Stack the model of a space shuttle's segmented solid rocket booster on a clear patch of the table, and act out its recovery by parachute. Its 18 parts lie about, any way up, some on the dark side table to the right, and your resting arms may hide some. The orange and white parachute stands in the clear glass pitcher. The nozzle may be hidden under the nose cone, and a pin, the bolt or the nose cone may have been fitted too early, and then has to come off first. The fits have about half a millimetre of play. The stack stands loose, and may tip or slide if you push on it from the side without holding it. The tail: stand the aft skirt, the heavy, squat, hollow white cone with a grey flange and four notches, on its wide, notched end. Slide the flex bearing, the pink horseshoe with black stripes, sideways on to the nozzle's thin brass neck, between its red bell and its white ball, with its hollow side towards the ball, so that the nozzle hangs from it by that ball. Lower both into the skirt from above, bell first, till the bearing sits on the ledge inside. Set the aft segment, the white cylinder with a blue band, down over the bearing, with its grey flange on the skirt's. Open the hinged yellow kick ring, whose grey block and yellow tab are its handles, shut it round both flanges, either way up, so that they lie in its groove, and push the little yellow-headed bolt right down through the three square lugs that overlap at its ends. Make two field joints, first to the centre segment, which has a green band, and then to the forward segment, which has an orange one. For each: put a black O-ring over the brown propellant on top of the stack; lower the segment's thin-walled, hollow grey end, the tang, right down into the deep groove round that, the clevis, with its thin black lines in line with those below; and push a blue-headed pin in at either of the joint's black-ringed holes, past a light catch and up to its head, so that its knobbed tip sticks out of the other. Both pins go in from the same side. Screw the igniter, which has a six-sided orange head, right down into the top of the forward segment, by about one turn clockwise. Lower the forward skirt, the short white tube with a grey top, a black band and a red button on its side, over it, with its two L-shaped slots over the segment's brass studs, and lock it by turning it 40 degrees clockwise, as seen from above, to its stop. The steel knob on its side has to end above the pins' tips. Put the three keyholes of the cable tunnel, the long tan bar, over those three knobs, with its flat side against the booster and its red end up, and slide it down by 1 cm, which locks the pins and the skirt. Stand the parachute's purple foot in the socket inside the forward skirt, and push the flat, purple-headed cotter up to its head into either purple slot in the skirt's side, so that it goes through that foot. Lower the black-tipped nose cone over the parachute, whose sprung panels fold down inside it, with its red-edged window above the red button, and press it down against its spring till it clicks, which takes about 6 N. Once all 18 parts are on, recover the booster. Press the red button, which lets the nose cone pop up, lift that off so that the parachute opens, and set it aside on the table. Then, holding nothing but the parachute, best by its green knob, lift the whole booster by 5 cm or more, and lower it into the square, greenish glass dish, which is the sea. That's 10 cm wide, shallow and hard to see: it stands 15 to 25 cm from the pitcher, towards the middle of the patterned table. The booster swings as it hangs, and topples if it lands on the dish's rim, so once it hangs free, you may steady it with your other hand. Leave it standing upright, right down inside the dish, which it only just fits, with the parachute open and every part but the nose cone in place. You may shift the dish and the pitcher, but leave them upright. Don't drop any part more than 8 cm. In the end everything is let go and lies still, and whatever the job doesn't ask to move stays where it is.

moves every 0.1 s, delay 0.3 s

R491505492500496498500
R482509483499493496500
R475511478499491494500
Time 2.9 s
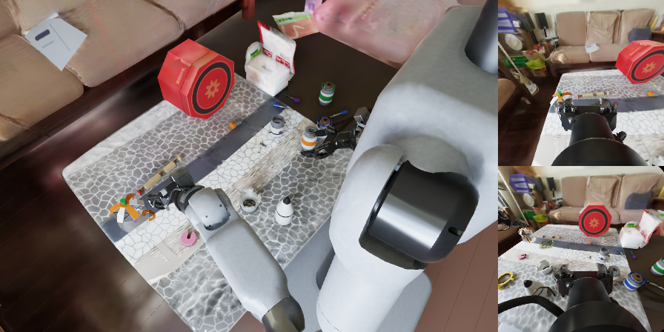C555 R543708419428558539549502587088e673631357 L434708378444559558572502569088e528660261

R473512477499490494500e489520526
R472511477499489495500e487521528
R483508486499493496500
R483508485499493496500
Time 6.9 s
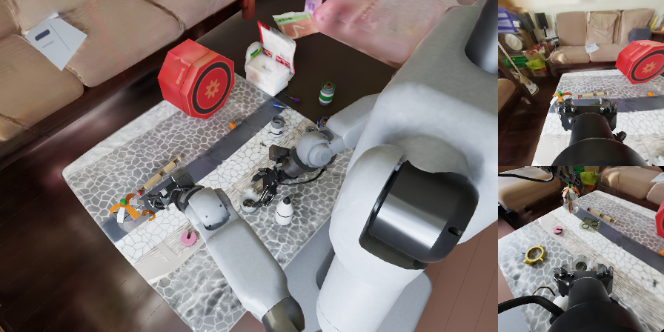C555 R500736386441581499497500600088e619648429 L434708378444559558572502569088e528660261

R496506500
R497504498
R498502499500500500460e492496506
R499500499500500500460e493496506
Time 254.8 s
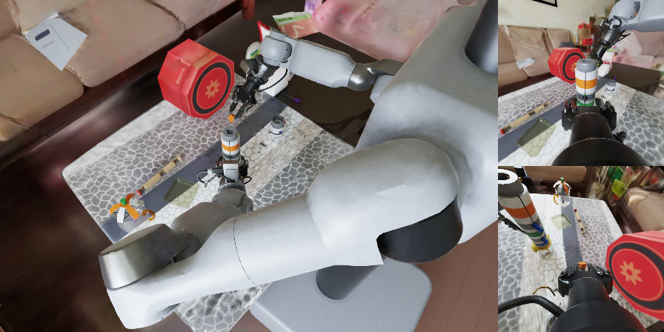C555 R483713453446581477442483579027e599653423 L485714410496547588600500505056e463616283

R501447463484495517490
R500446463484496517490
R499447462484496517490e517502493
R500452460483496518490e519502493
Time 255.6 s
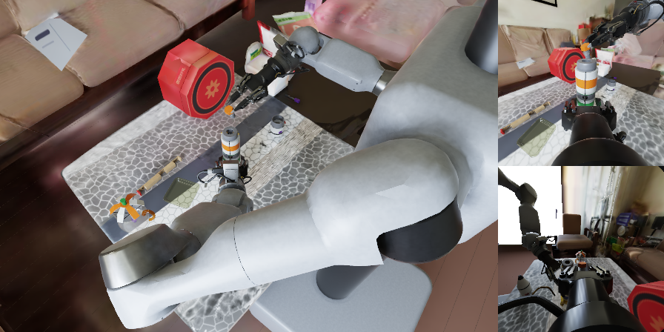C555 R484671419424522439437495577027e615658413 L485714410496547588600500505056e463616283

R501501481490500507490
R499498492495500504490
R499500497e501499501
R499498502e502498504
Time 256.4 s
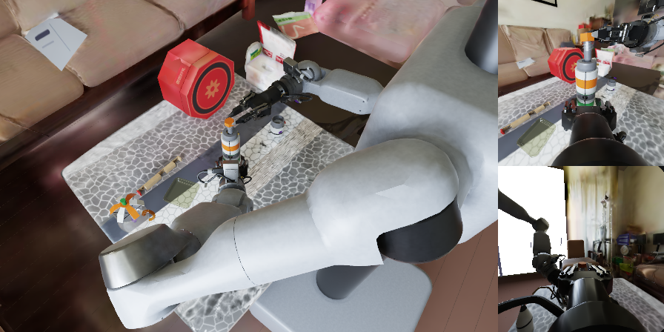C555 R485670408422500437437501578027e618661406 L485714410496547588600500505056e463616283

R498497501
R498497501
R499498501
hold
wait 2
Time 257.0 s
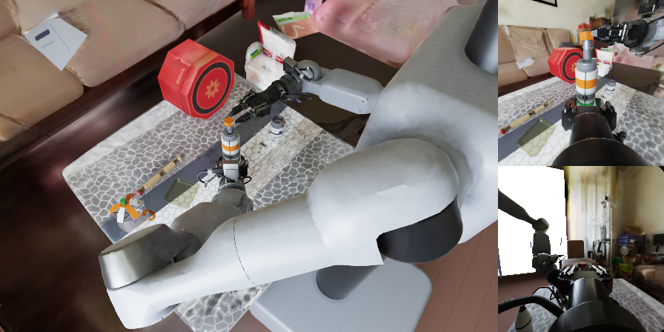C555 R485669408422499437437500578027e618660407 L485714410496547588600500505056e463616283

Re507494511
Re513488523
R501502500e516484529
R501503498e514482529
R501503498e512481529
R502503498e510480529
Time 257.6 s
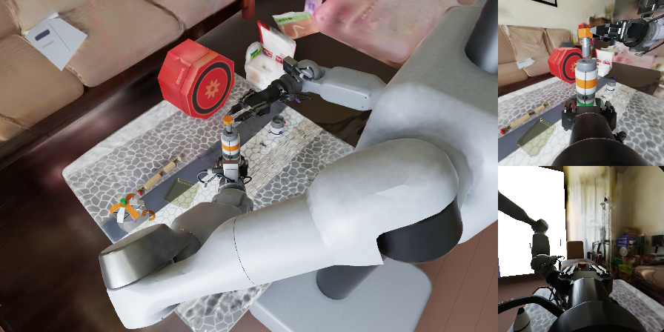C555 R484668408422498438438500578027e621657414 L485714410496547588600500505056e463616283

R501502499e508479529
R501502499e505477528
R501502499e503476528
R502503499e502475527
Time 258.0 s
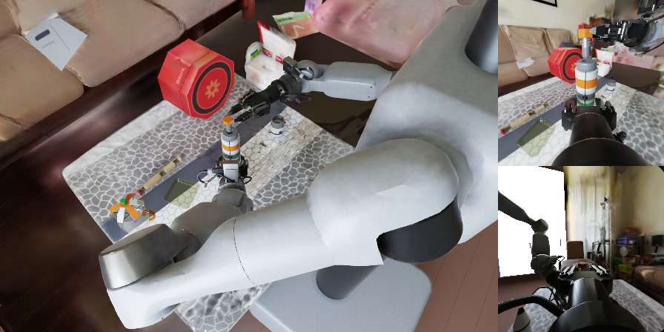C555 R484668408422498438438501578027e625649425 L485714410496547588600500505056e463616283

R502503499e500475526
R501503499e497474526
R501502499e495473525
R502502500e495477520
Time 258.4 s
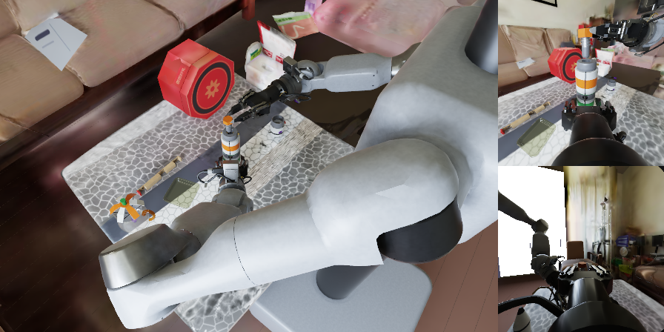C555 R484668408422498438438500578027e626639436 L485714410496547588600500505056e463616283

R502502500
R501502499
hold
hold
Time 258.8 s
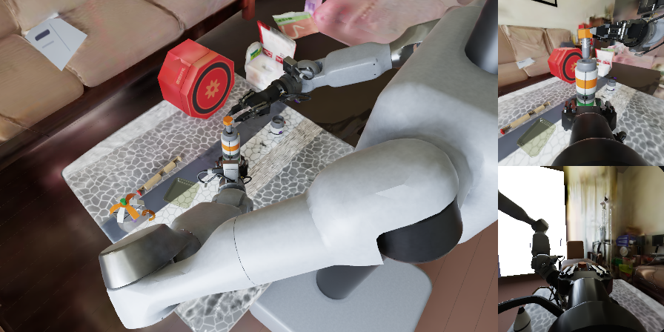C555 R485668408422499437437500578026e624631444 L485714410496547588600500505056e463616283

hold
R501501501
R501501501
R502502502500500501490
R502502502
R502503501
R502502500
R502502500499500501490
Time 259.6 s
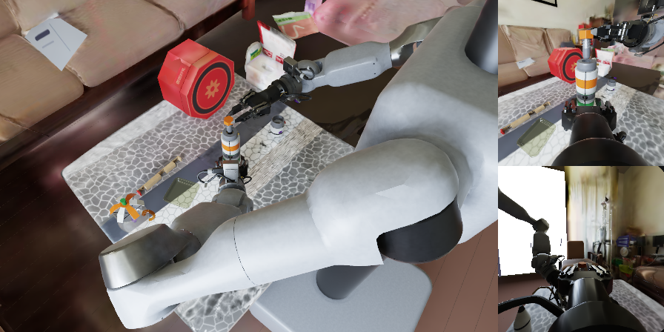C555 R485669409422498437437499578026e624631444 L485714410496547588600500505056e463616283

R502502501
R501502500
R500501500
R500502500e501506495
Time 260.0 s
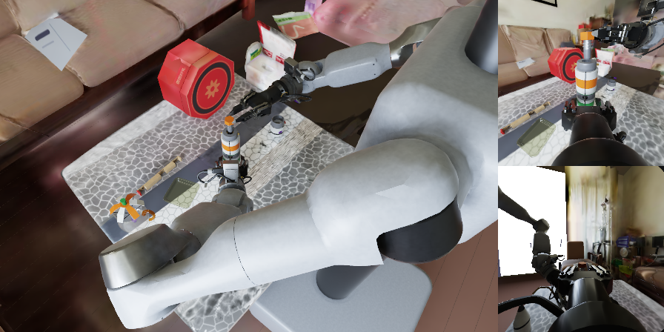C555 R485669409422497437437499578026e624631444 L485714410496547588600500505056e463616283

R501503500e501507495
R501505500
R500506500
R500507499
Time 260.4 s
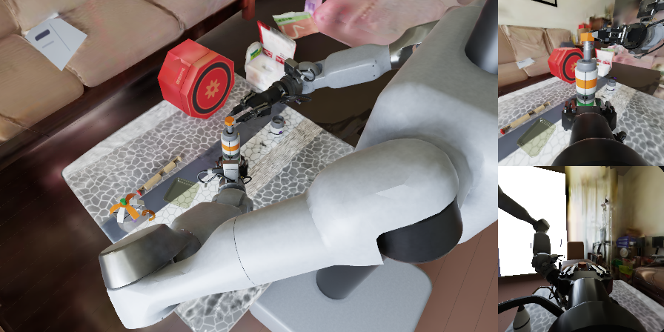C555 R485670409422497437437499578026e624633443 L485714410496547588600500505056e463616283

R501508499
R501509499
R501509499
R501509499
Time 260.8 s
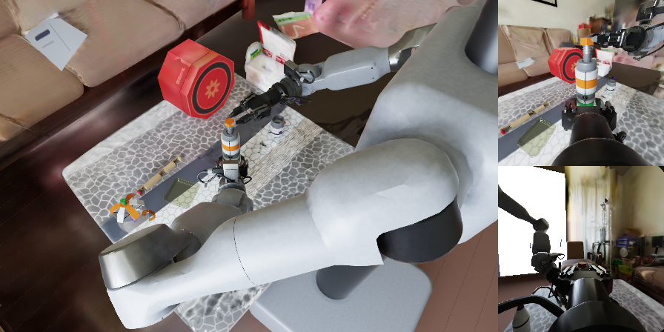C555 R485672409422497438438499578026e623634442 L485714410496547588600500505056e463616283

R501509499
R501509499e499509493
R501509498e500509492
R500508500
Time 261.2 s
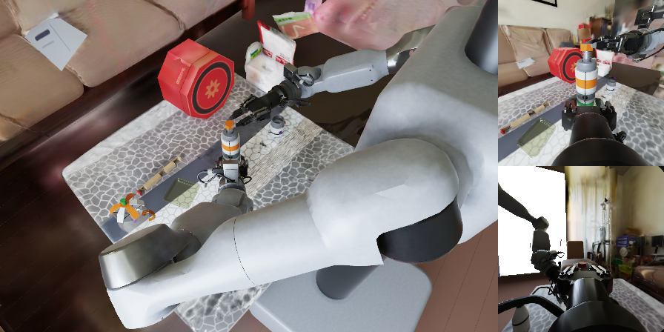C555 R485674409422497438438499578026e622635441 L485714410496547588600500505056e463616283

R501508500
R501506500
R501505500
R501505500
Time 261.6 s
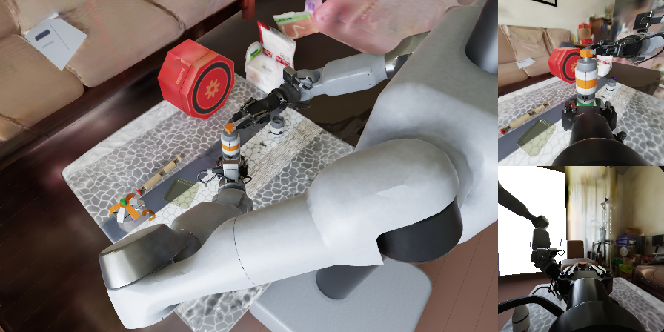C555 R485677409422496437437499578026e622637439 L485714410496547588600500505056e463616283

R501505500
R501505500
R500500500500500500490
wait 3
R500501500500500500529
R500501500500500500529
R500500500500500500525
R501500500500500500508
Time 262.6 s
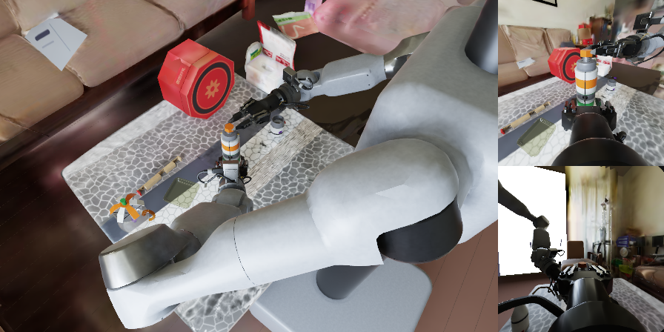C555 R485677409422496437437499578029e621638439 L485714410496547588600500505056e463616283

hold
hold
hold
hold
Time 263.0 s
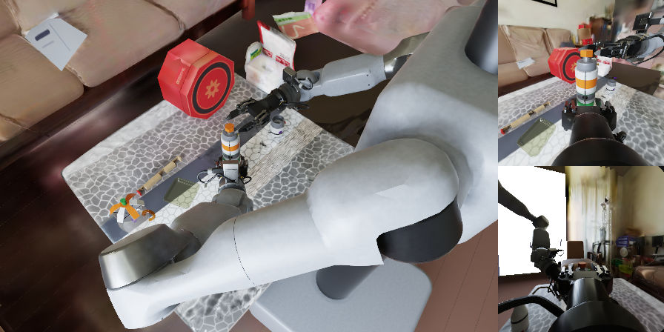C555 R485677409422496437437499578054e619635441 L485714410496547588600500505056e463616283

R501500499510488490500
R501499498520476480500
R494487506526473481500
R496493502527472482500
R496496501529473485500
R496496503530473488500
R497496502532472491500
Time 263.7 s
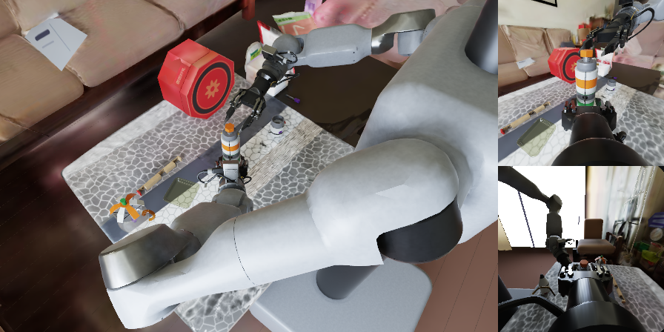C555 R487678409461545420410499544054e601623450 L485714410496547588600500505056e463616283

R497497502533472494500e441448507
R497497500519484497500e466458506
R499499501506495499500
R503506504501501499460
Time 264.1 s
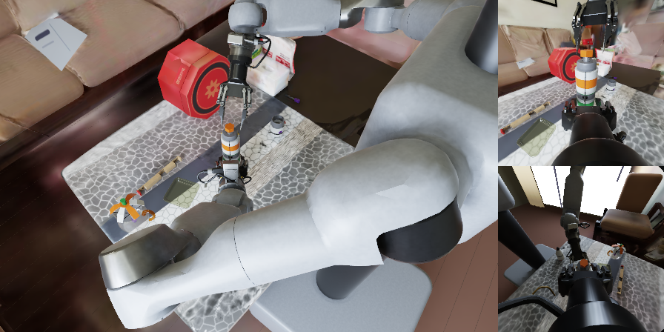C555 R486677409493578437400499509054e583612454 L485714410496547588600500505056e463616283

R501502502500501500460e501495502
R501501500500500500460e500495501
R500500500500499500476
R500500500500500500477
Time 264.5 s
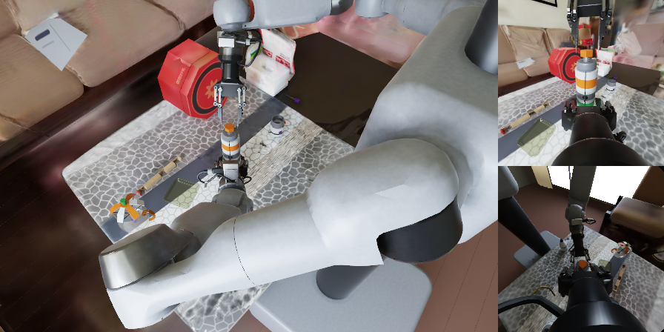C555 R486677409496581441400499506025e577604455 L485714410496547588600500505056e463616283

R500500500500500500477
hold
R500500500500515500490
R499500500500530499490
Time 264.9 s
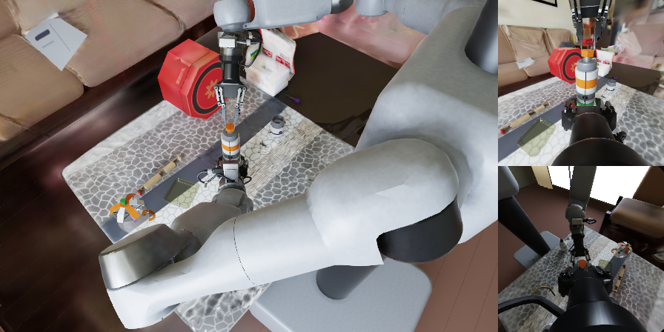C555 R485677410494581441400499510025e582603456 L485714410496547588600500505056e463616283

R502500500500535500490
R501500498501534501490
R502500498501534501490e543505502
R501500497500534500490e537508499
R502500498501533500490
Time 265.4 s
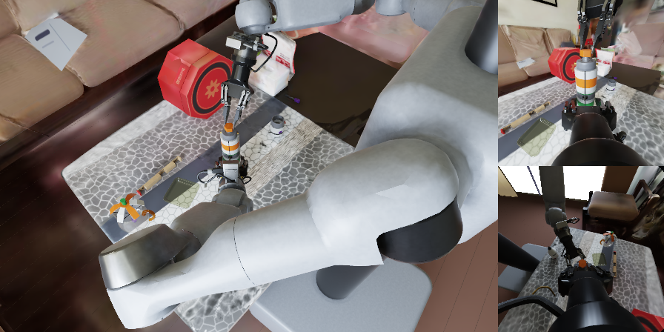C555 R485677410470581450414500552025e594604459 L485714410496547588600500505056e463616283

R502500498501533500490
R503500501502536499490e499458509
R504500501502540499490e496486503 L502500501
R505500501502543499490e490506499 L502500501
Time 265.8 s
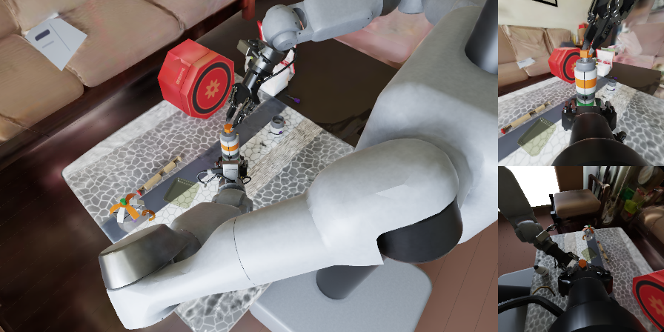C555 R484677409448580471452501588025e605601460 L485714410495547588600500505056e463616283

R505500501501545499490 L502500500
R505501501501546499490e465523493 L503500500
R506501501501547499490e453526489 L503500500
R506501500501546498490e443528484 L504500500
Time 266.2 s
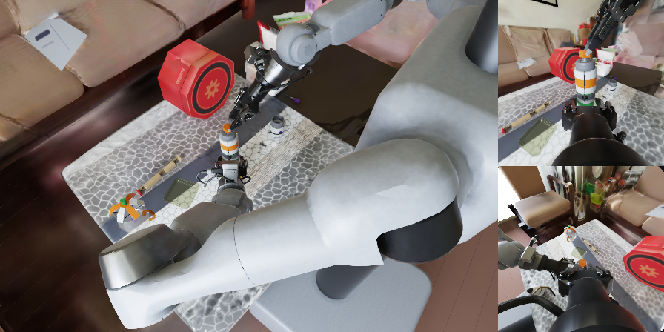C555 R484678409441580494490500600025e600598461 L485714410495547588600500506056e463616283

R506500499500543498490e439526480 L503501500
R502500498500522499490 L502501499
R498500499500505500490
L498501499
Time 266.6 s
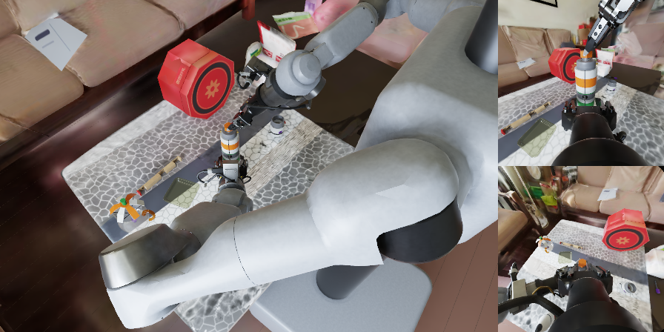C555 R486678410450581530551499586025e586606457 L486714411496547588600500505056e463616283

L498501499
L498501499
L498501499
L498501499
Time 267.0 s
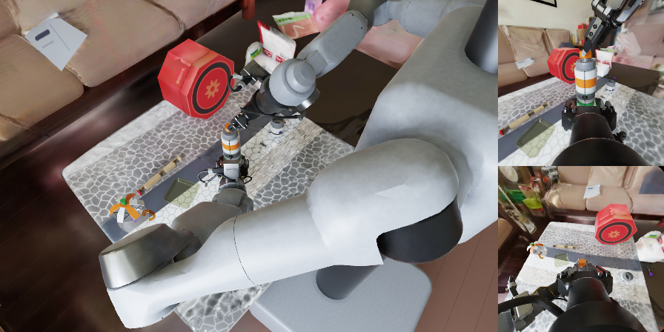C555 R485678409451581533555499584025e580609454 L486714411496547588600500505056e463616283

L498501499
R500500500500500500530 L498501499
R500500500500500500530
R500500500500500500526
R500500500500500500509
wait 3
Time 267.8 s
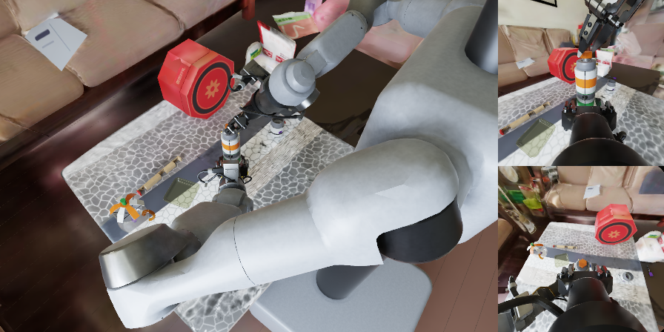C555 R485678409451581533555500584054e581608455 L486714411496547588600500505056e463616283

hold
R500499500500482500500
R500498500500464500500
R505499507501459500500
R504500504501459499500
R503501507501459499500e527457509
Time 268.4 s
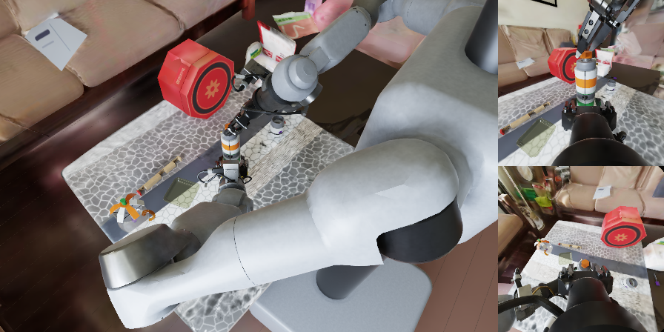C555 R484677408442580513522500597054e590602458 L485714410496547588600500505056e463616283

R501501509501459499500e510454506
R503502510502456499500e495455504
R504503512502453498500e482460501
R504504512502450498500e467467498
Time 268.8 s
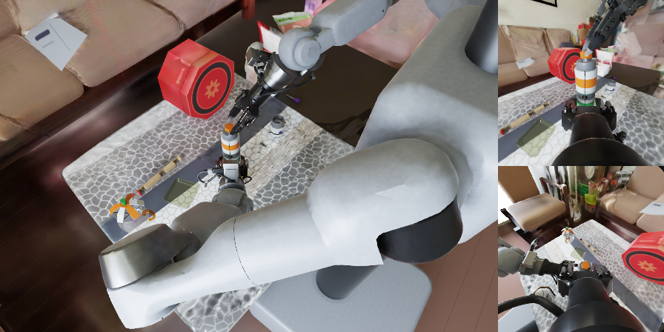C555 R484676407443579480467500594054e599588462 L485714410496547588600500505056e463616283

R505504513503448498500e454476495
R505505516504448498500e445486490
R501504517503452499500e440496486
R496503515502477500500
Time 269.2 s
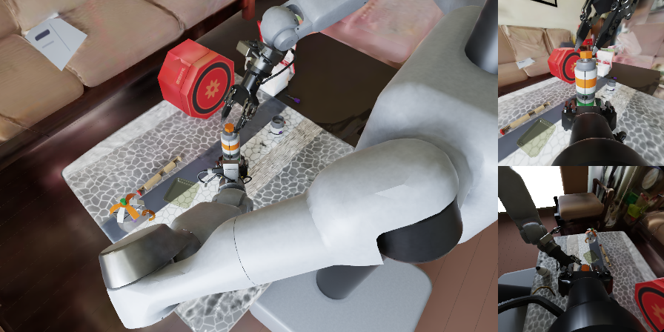C555 R485676406467579449416500554054e589579461 L485714410496547588600500505056e463616283

R496505511502497500500
R502505504501501499460
R502503501500500499460
R502502500500500499460
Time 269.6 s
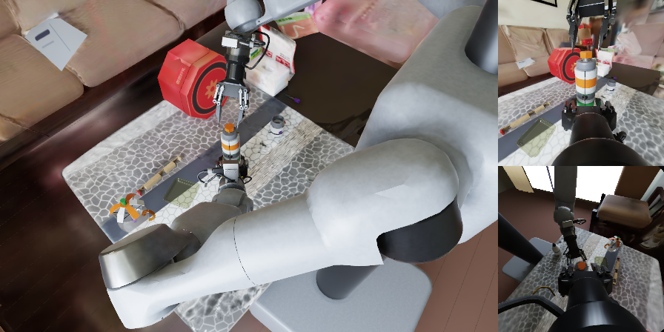C555 R484677410484581443403499525054e576577458 L485714410496547588600500505056e463616283

R501502500500500500475
R501502501500500500475
R501501501500500500475
R501502501500515499490
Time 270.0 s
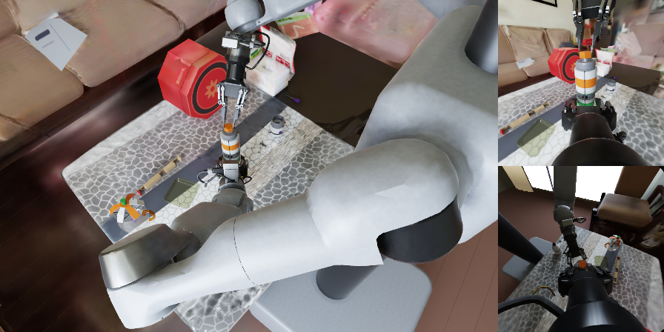C555 R484677410484581443403499525026e577577459 L485714410496547588600500505056e463616283

R501502501500530499490
R503502500500535500490
R503502499501535500490
R504502499501534500490 L502500500
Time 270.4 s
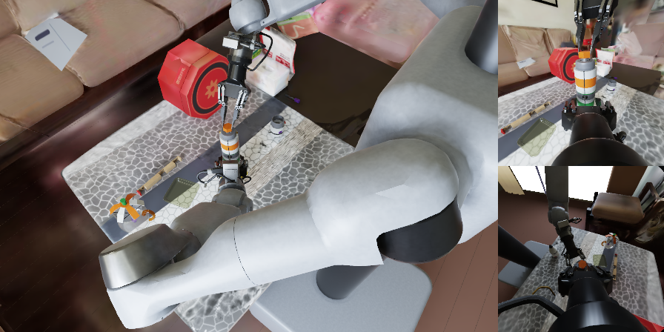C555 R484677410473581447411500546026e583578460 L485714410495547588600500505056e463616283

R504502498500534500490 L502500500
R504502498500534500490 L502500500
R504502498500534499490 L503500500
R504502498500534499490e494511499 L503500500
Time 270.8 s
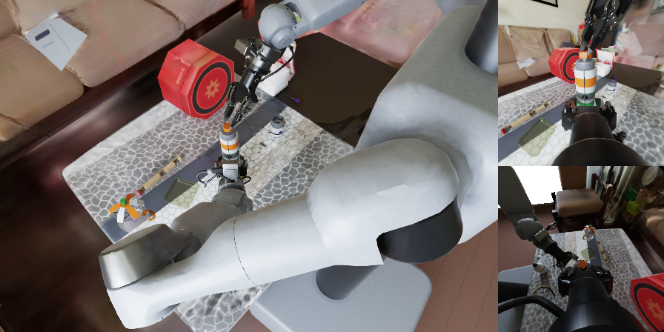C555 R483678411448581472453500588026e597583463 L485714410495547588600500506056e463616283

R503502497500534500490e481507498 L503500500
R503501497501533500490 L503500500
R503501497500533499490 L503500500
R502501497499534499490 L503500500
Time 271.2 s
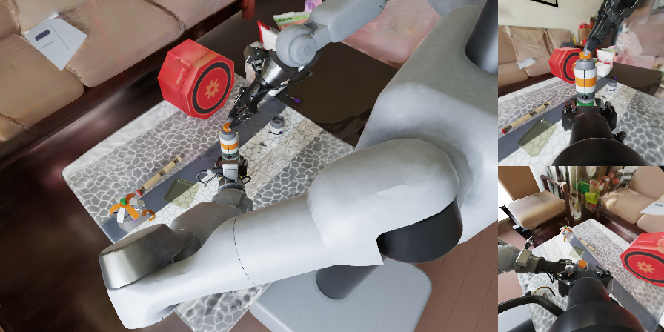C555 R484678411441581498497500600026e597590462 L485714410495547588600500506056e463616283

R501501497500534500490 L502500500
R500501497500534500490
R499501498500534500490
R498501498499519500490e467500486
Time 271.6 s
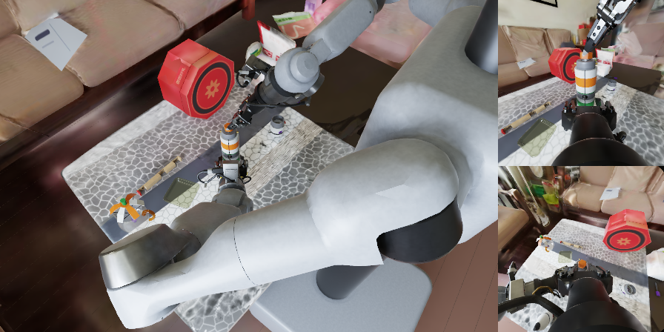C555 R485678411448581528546499589026e581598458 L485714410495547588600500505056e463616283

R497501499500504500490
hold
hold
hold
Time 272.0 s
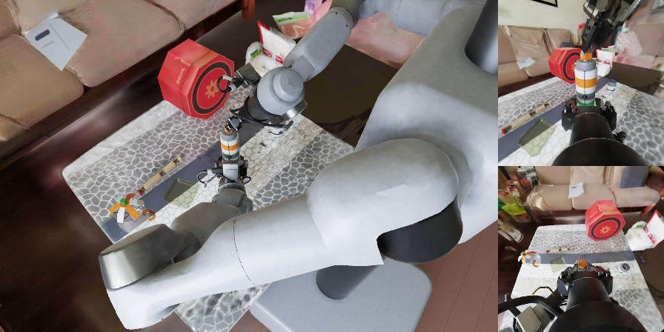C555 R484678410459581541570499571025e568602452 L485714410495547588600500505056e463616283

hold
R499501501500500500530
R499501501500500500530
R500500500500500500526
R501500500500500500508
hold
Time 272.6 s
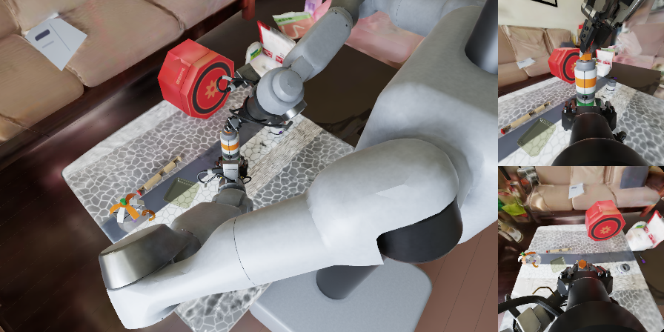C555 R484678410459581542570499571050e567602452 L485714410496547588600500505056e463616283

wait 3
R500499500500481500500
R500498500500462500500
R504498504501456500500
R503499501500455500500
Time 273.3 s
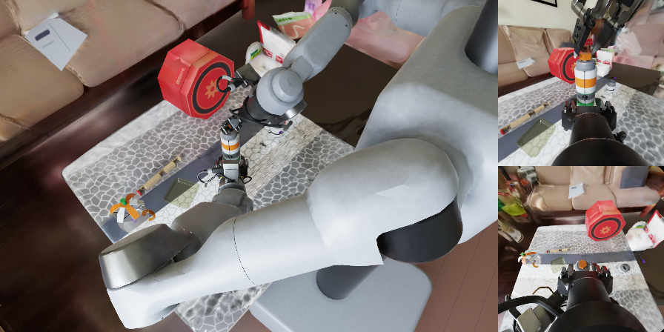C555 R483678410451581532555500584054e576597455 L485714410496547588600500505056e463616283

R504501503500457499500
R503501507501458499500
R501501509501457499500e509461502
R501502509501454499500e491458499
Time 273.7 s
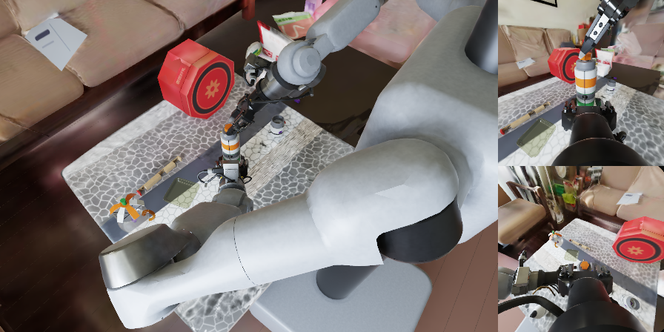C555 R484678408441580498498501600054e592587462 L485714410496547588600500505056e463616283

R501501511502451500500e476465497
R503503512503447499500e463475494
R504503514503446499500e450485490
R502503516503447499500e441495486
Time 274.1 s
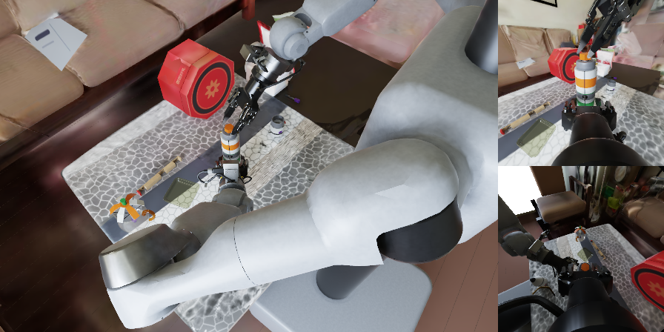C555 R483677407450579465444501583054e592577462 L485714410496547588600500505056e463616283

R498503516503452500500
R494502513502457500500
R494503508502477500500
R491503507501497501500
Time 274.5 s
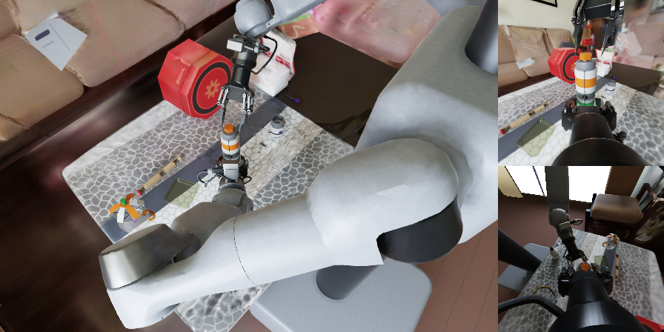C555 R486678408488580441402500520054e575573457 L485714410496547588600500505056e463616283

R499503504500501500460
R500501501500500500460
R500500500500500500460
R499500500500500500475
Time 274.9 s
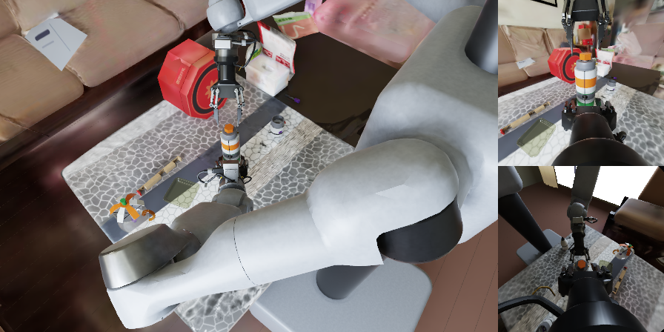C555 R484679410500581441400500499035e563575453 L485714410496547588600500505056e463616283

R499500500500500500475
R499500500500500500475
R499500500500516500490
R498500500500531500490
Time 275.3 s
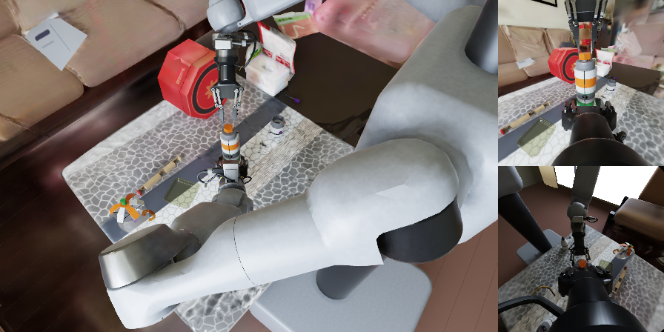C555 R484679410500581441400500499026e567575454 L485714410496547588600500505056e463616283

R501500500500535501490 L502500501
R501500499500534500490 L502500501
R501500498500534500490 L502500501
R501500498501534500490
R501500498501534501490e538516507 L502500500
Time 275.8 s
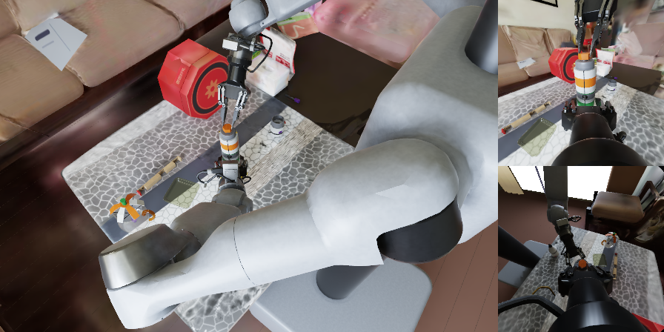C555 R484679411473581447411500546026e580574459 L485714410495547588600500505056e463616283

R501500497500534501490e530519505 L502500500
R501500497500534500490 L502500500
R501500498501534500490 L502500500
R501500498500534501490 L502500500
